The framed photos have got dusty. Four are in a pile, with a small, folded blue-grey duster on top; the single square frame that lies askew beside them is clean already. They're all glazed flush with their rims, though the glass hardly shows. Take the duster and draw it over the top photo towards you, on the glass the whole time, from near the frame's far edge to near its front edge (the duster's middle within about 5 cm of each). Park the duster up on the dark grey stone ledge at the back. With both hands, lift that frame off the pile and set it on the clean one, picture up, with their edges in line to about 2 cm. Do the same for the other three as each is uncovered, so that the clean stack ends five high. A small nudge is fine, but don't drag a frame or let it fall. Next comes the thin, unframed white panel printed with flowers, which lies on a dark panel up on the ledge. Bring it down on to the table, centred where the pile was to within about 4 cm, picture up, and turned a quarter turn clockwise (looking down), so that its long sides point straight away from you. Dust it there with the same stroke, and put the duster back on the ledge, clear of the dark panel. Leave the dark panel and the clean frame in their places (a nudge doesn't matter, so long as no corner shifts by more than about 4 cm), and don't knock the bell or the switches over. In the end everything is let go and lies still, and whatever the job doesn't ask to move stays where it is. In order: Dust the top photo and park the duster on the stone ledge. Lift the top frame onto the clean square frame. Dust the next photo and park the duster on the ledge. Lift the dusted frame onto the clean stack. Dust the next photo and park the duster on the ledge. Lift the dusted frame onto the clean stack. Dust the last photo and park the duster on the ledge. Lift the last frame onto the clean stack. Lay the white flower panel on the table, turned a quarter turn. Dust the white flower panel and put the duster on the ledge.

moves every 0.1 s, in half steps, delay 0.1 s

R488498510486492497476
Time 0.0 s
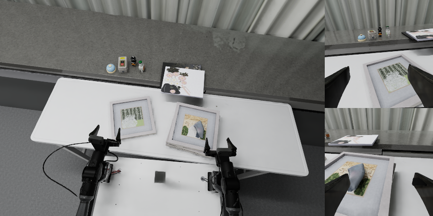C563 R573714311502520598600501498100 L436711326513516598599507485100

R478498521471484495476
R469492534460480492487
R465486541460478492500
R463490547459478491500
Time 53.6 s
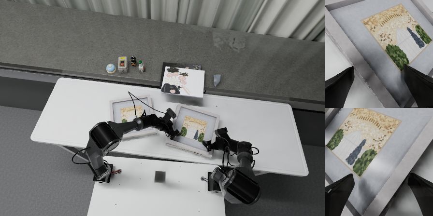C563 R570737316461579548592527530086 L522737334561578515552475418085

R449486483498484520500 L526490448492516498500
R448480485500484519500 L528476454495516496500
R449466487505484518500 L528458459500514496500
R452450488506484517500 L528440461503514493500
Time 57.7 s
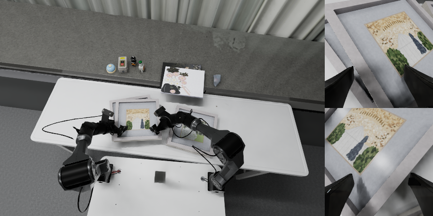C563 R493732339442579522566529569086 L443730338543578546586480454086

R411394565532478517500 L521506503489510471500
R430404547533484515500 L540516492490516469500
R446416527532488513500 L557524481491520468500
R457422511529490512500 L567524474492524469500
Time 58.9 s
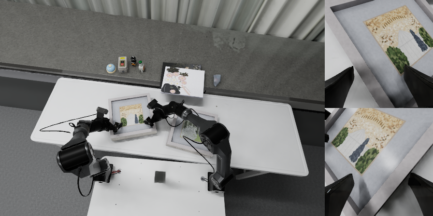C563 R485736350440578517559530575086 L435737343539579547590479461086

R530428540525506503500 L507498474486504485500
R529410538525506503500 L506484475486504485500
R528396537525506506500 L506472480489504486500
R520400532525504506500 L505452482499498484500
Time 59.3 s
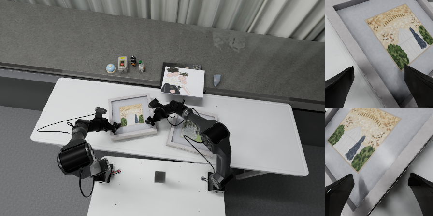C563 R487736351442580516560529574086 L433735342539581545589479460085

R513408532526504507500 L502438485509492480500
R508418531526504507500 L503442486513490480500
R506422532526504507500 L507456489509494480500
R506422532526504507500 L512468493506496480500
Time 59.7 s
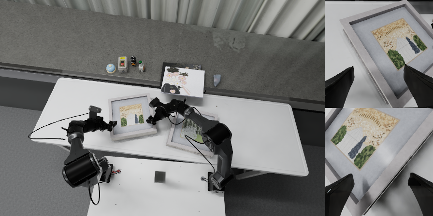C563 R489734351442580515560529575086 L430726341537577553591482463085

R506422532526504507500 L517484494502500480500
R506430529523504507500 L521494496497502481500
R504450521518504505500 L522500498495502482500
R501472513510504505500 L522502498495502482500
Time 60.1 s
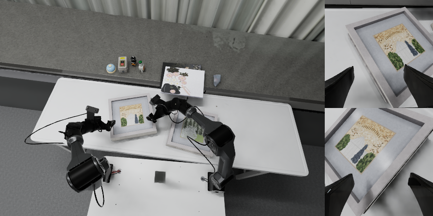C563 R489726353440577521560525576086 L429721341535574557592483464085

R524476523506508501490 L522502498494502480500
R549474533504514500490 L522504498494502480500
R565468539503518498494 L519506497494502483500
R571466541502520496500 L513504499495502489500
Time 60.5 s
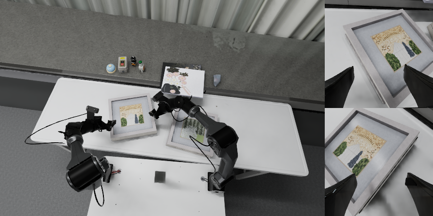C563 R494721358441575529564522574076 L430721341539573556591479464085

R571468538500518496500 L508504497498502494500
R568470537501518497500 L503502498
R571470538502520496500
R571470538502520496500 L503502498
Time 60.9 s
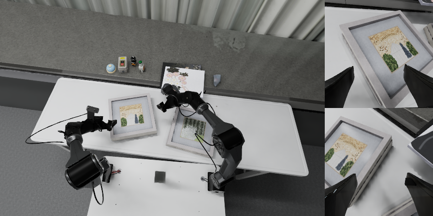C563 R506715365446576537572519567076 L431721341542572556590476464085

R572470540502520496500
R572472540502520496500
R573474541502522496500
R573474541504522495500
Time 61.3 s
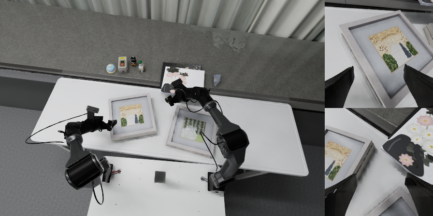C563 R518710372452576544580517558076 L431721341542572556590476464085

R575476540504522495500
R576476542504524495500
R576476542505524497500
R577480544505524497500
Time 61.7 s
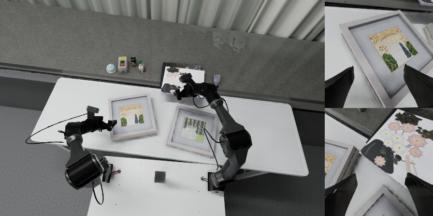C563 R530706379460576551587513547076 L431721341542572556590475464085

R579482542504524495500
R579482542504524495500
R580488544504524495500
R581496546503524493500
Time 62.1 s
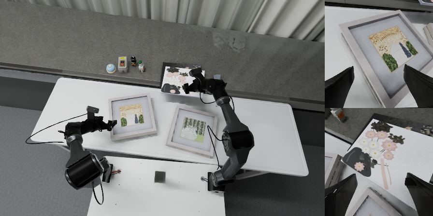C563 R543701385469575558593511535076 L431722340542572556590475464085

R581500546503524493500
R584504546503524493500
R585506548503524493500
R585506548503524493500
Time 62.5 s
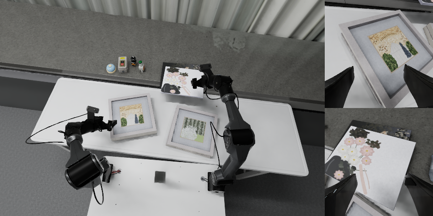C563 R556700392479575563597508523076 L431722340542572556590475464085

R585510548503524493500
R584514546503524493500
R584516546503524493500
R582522548503524493500
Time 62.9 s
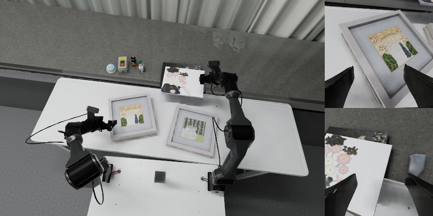C563 R569702398489575565599506510076 L431722340542572556590475464085

R580526549503522493500
R575528545503520493500
R555518534503514493500
R546514528505512492500
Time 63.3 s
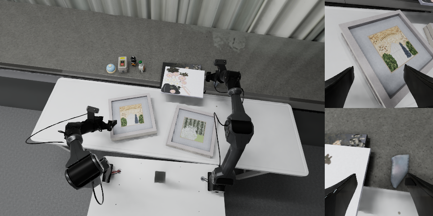C563 R581707405498576564600505497076 L431722340542572556590475464085

R539510528505510492500
R538510526506508494500
R537510524506508494500
R532506520506506494500
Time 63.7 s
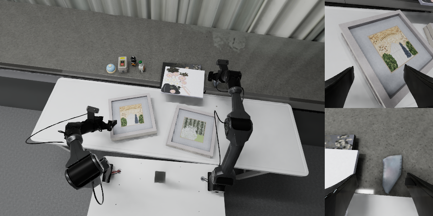C563 R585711407502577564600504493076 L431722340542572556590475464085

R527498521507506493500
R523494521507504493500
R521490518507504493500
R520492516507502493500
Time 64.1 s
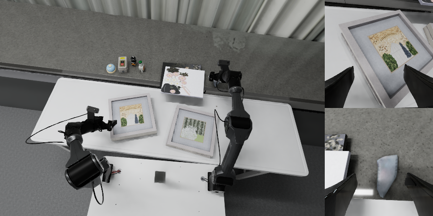C563 R589714409504578562599503489076 L431722340542572556590475464085

R521492515507502493500
R521494515507502493500
R516490514507502493500
R512486511507502493500
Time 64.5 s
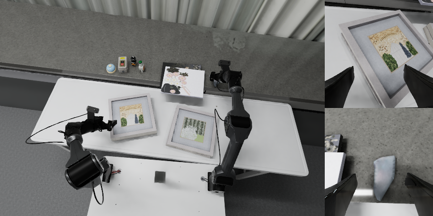C563 R591716410505578562599503488076 L431722340542572556590475464085

R509482511508500495500
R509480511508500495500
R506482510508500495500
R508482509507500493500
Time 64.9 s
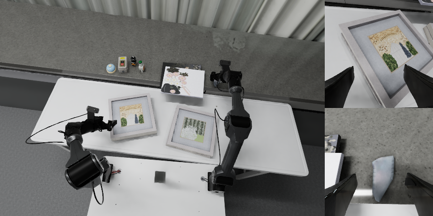C563 R591716410506578562599503487076 L431722340542572556590475464085

R507486507507500493500
R504488507505500497500
R500490504
R498492501
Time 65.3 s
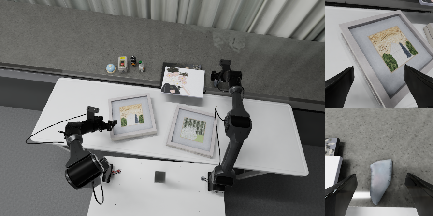C563 R592715411508576564599501487076 L431722340542572556590475464085

R497496499
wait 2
R501522516
R503548531502498499500
R505560537
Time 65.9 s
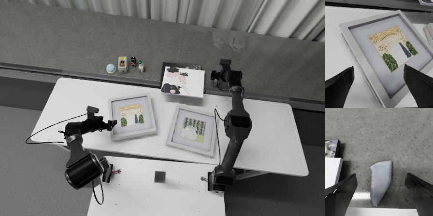C563 R592714412508576565599501487076 L431722340542572556590475464085

R502566529
R501554521
R500530512500498500481
R500514507500498500481
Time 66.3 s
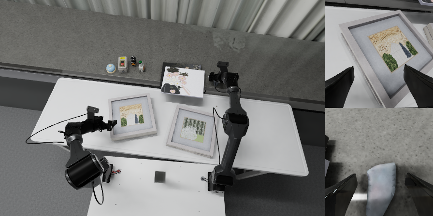C563 R593724417508576565599501487071 L431722340542572556590475464085

R499506503500498500490
R499504503
hold
hold
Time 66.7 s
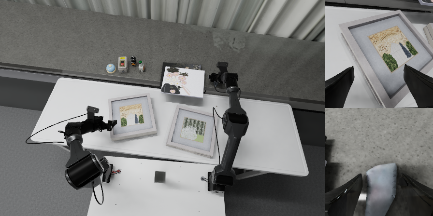C563 R593725417508576565599500488057 L431722340542572556590475464085

R501502502500498500460
R501502502500498500460
R500500500500500500460
R500502500500500500462
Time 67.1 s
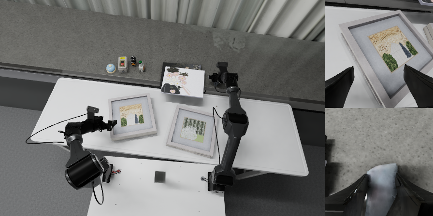C563 R593725417507576565599500489040 L431722340542572556590475464085

R500502500500500500462
R500502500500500500462
R489480490
R478460481
R463458457497498499490
R451464437497494499490
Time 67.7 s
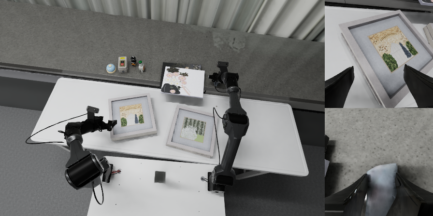C563 R593724417507576565599501488040 L431722340542572556590475464085

R442478428496492498490
R451492422498490497490
R460500419500490496490
R467506417498490494490
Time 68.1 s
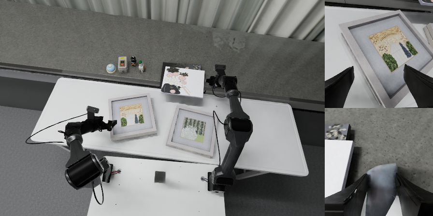C563 R584718404505576564600501492040 L431722340542572556590475464085

R474514417498488494490
R475522416497488495490
R477528418497488495490
R472536418497488495490
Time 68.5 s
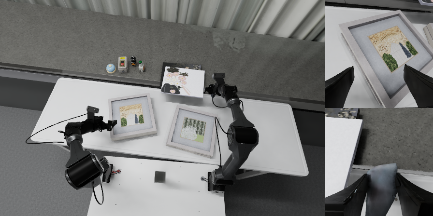C563 R581718390504576565600498497040 L431722340542572556590475464085

R470542419496488498490
R469548420496488498490
R460552426496486498490
R452556431494486499490
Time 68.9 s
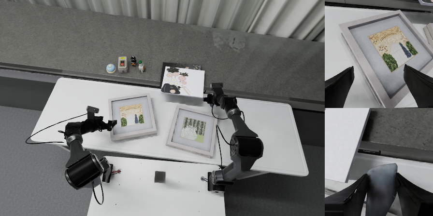C563 R577721376501576565600497502040 L431722340542572556590475464085

R447560434494486499490
R439558444494486502490
R436556455495486503490
R441550466495486503490
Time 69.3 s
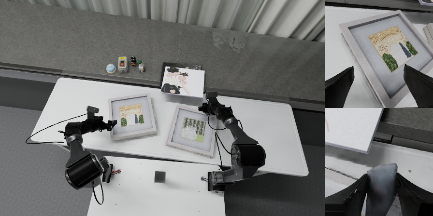C563 R569726366496575566600497509040 L431722340542572556590475464085

R450546473494488502490
R463542479493492500490
R466538484491492501490
R470538486491494501490
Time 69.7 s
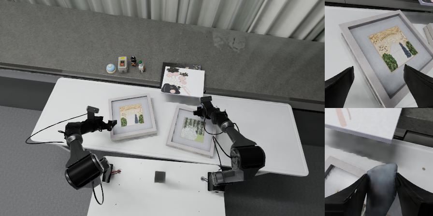C563 R562729363491574566599499514040 L431722340542572556590475464085

R473536487491494501490
R475538487491494501490
R478538488493494500490
R478538488492494498490
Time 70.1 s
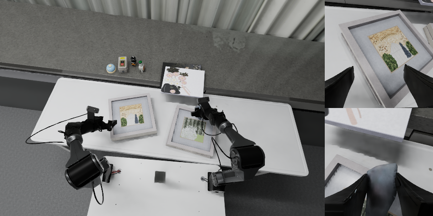C563 R558729362489574567599500517040 L431722340542572556590475464085

R478540488490494499490
R481538488490496499490
R486538490490496499490
R491538489489496498490
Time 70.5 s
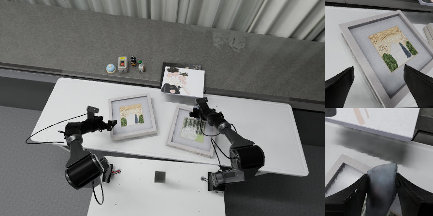C563 R556729362487573567598501518040 L431722340542572556590475464085

R494538490491496496490
R496540490491498496490
R496538490489498498490
R496538490489498498490
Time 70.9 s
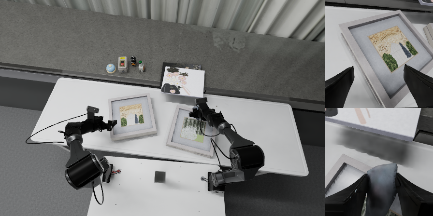C563 R555730362487573567598501518040 L431722340542572556590475464085

R496532490491498496490
R497522492493498497490
R500512496
R500504500
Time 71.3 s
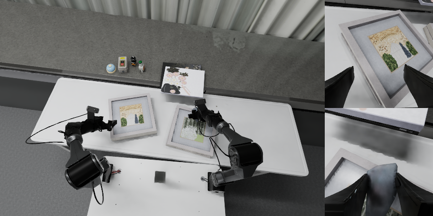C563 R555734361487576564598500519040 L431722340542572556590475464085

hold
hold
hold
hold
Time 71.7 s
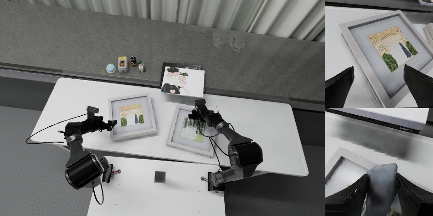C563 R555734361487576563598500519040 L431722340542572556590475464085

R501514502
R502526506
R503536508
R504540510
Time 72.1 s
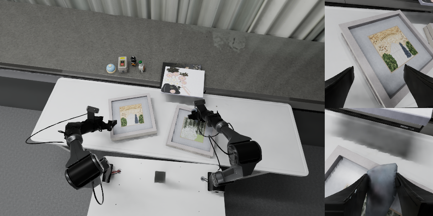C563 R555736361487577563598500519040 L431722340542572556590475464085

R502532503
R503536493
R501536471494498499490
R497536454492498498490
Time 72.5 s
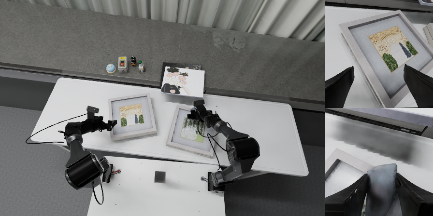C563 R554738363486573567598501520040 L431722340542572556590475464085

R489540426487492499490
R485544401483488496490
R481546387482486495490
R486546403482490495490
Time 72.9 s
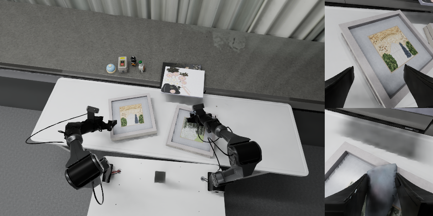C563 R552738357483571568597500524039 L431722340542572556590475464085

R487546401481490496490
R487548393480488494490
R485550382478484495490
R490550398480486494490
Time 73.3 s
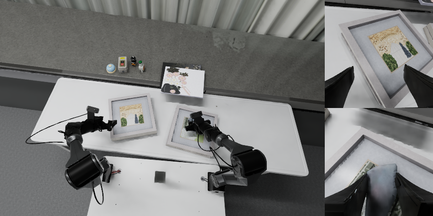C563 R548738345478571567595500531039 L431722340542572556590475464085

R491550397478486495490
R489550389479482492490
R487552378476478492490
R494552397477482491490
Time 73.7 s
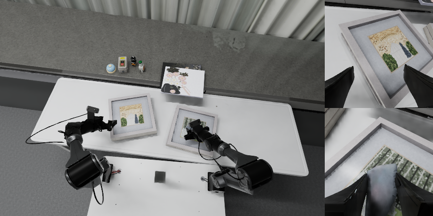C563 R544738335473570566592500538039 L431722340542572556590475464085

R496552396476480489490
R493552388476476489490
R494552386475476487490
R500544403477480486490
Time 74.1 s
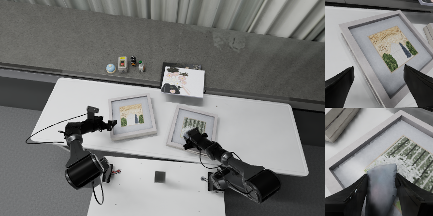C563 R539738322463570561586500552039 L431722340542572556590475464085

R506536420477486486490
R514510447480492487490
R516482466481498488490
R518464503486506490490
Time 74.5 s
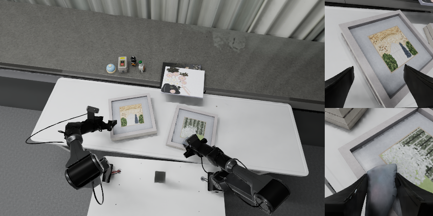C563 R539738312461575554581500559039 L431722340542572556590475464085

R514448536494510494490
R509462537496512498490
R515470547498514497490
R520476558497516495490
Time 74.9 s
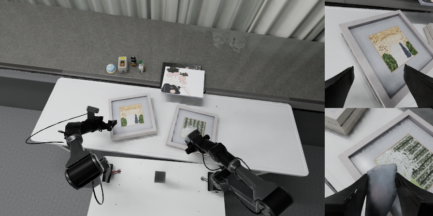C563 R540730316465576554583499556039 L431722340542572556590475464085

R525472574498518494490
R520480561498514494490
R524482561497514495490
R527482566497516495490
